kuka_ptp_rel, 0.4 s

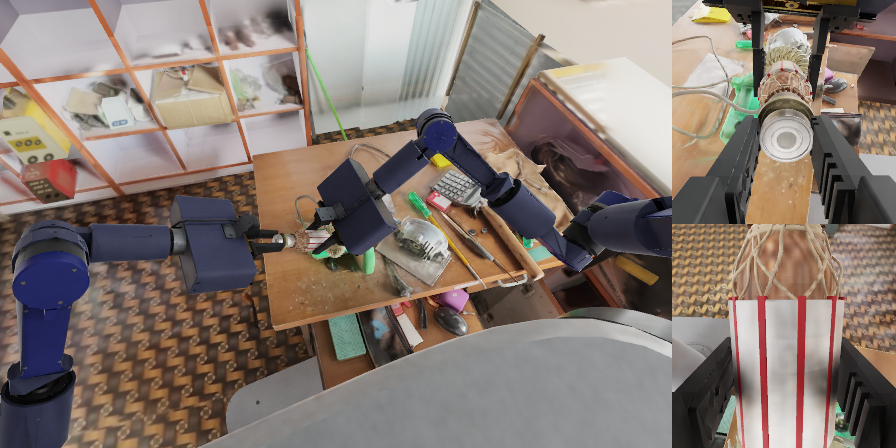R joints -66 60 63 -118 74 84 -44, 349 -112 245, 3 74 -68, 100 2 7, 38. L joints 58 103 -53 -104 -44 88 25, 344 -37 294, 5 -82 -57, -100 -7 0, 21. Base. Head -22 56. Camera 43 -29 765, 52 -21 -83, -38 -93 0

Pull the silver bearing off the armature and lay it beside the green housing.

R: PTP_REL {A1 -0.03, A2 0.00, A3 0.06, A4 0.03, A5 -0.20, A6 0.05, A7 -0.07}
R: GRIP(0.0)
L: PTP_REL {A1 -1.70, A2 -0.65, A3 -1.81, A4 -2.55, A5 -1.76, A6 3.26, A7 -2.05}
L: GRIP(0.0)
